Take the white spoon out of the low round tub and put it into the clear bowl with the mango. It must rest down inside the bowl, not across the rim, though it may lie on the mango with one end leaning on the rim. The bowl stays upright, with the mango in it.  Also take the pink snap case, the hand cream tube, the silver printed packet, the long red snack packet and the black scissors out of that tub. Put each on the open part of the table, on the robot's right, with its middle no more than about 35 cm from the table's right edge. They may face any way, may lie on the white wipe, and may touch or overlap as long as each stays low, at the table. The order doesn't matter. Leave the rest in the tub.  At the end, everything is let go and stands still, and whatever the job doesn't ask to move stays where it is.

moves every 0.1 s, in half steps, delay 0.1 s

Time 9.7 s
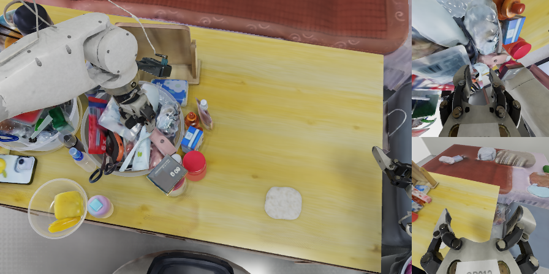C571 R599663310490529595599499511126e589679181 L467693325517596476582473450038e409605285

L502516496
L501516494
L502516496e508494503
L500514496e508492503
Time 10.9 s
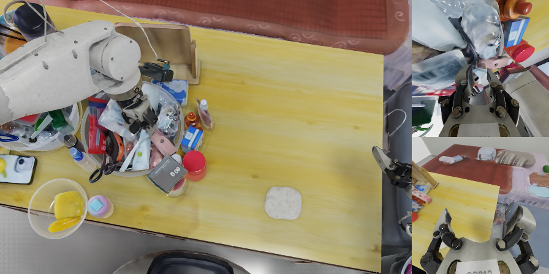C571 R599663310490529595599499511126e589679181 L468697324517596476582473450029e410604286

L498500500500500500472
hold
L498476500
L498450500
L490430497500494500490
L479422490500488500490
L472442487500476504490
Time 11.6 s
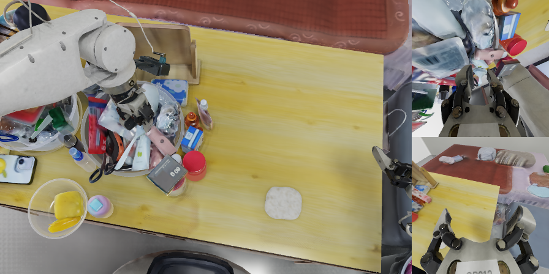C571 R599663310490529595599499511126e589679181 L466687323517596476584473452029e407600284

L477464488503466506490
L476482484503464508490
L470484481501462508490
L468486479501462506490
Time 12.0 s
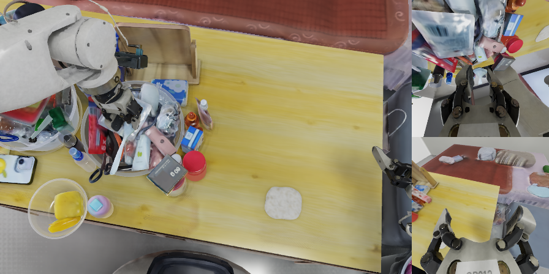C571 R599663310490529595599499511126e589679181 L460680320517597482595479477029e398595278

L466488481503462506490
L468492481501464506490e464488467
L470492481501464506490e469490471
L468494483501462508490
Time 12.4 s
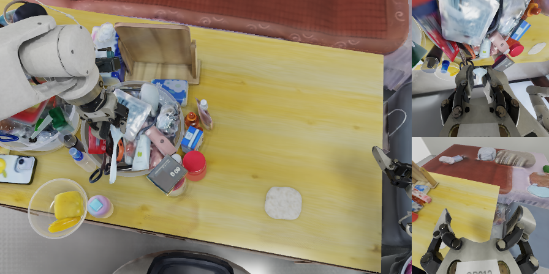C571 R599663310490529595599499511126e589679181 L454678317517598488599483504029e390594272

L470494481501462508490
L470494479501462508490
L470494479503462506490
L463496476502464504490
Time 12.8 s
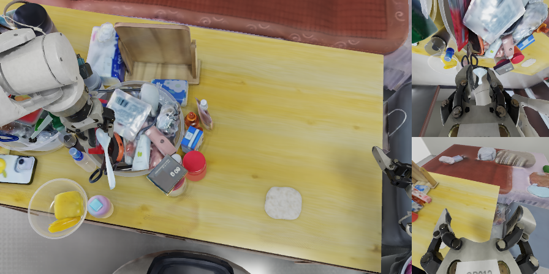C571 R599663310490529595599499511126e589679181 L448677313515599492595488529029e385592266

L451498471503464506490
L438500468505462508490e486434445
L436500464505462506490
L433504459503462506490
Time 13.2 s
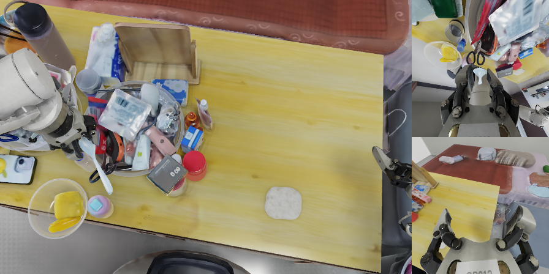C571 R599663310490529595599499511126e589679181 L439677308513599499584489553029e381583257

L435506456502460504490e473476432
L435508456504460504490
L437510456504462504490
L445510455502462502490e487482435
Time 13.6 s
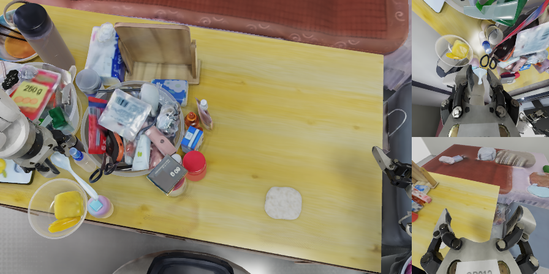C571 R599663310490529595599499511126e589679181 L426678300510599505566490574029e376579243

L446510459504462502490e515442448
L440508462505462506490
L437510458503460506490
L444514460502460504490e538438476
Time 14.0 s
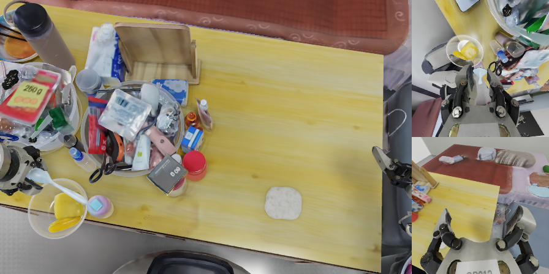C571 R599663310490529595599499511126e589679181 L416680293507599511543488589029e377571233

L446516461502460504490e537446484
L450528463501466506490
L458540466500470504490
L473554475498482502490
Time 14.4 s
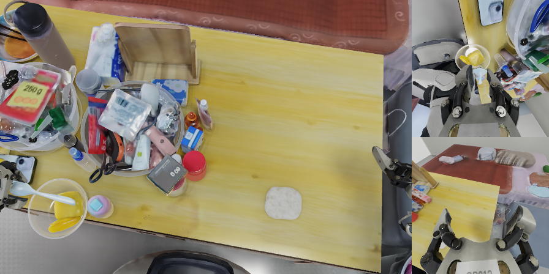C571 R599663310490529595599499511126e589679181 L406684287501599515518485597029e381564230

L484564480496494500490
L493554489
L495538494e493520525
L498520498e500506516
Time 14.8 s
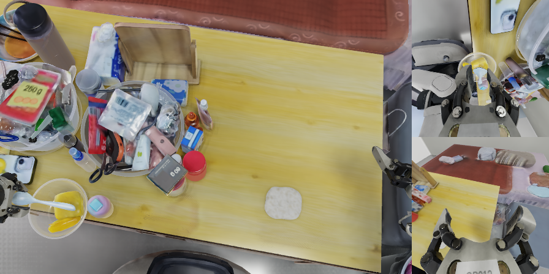C571 R599663310490529595599499511126e589679181 L403695284500599514513486598029e378569233

L500508498
hold
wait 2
L500506500
L500512500
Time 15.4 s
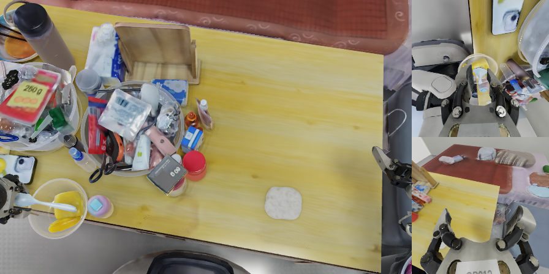C571 R599663310490529595599499511126e589679181 L403696283500599513514487598029e378570235

L500516498
L500514498502500500490
L500512500
L500514496
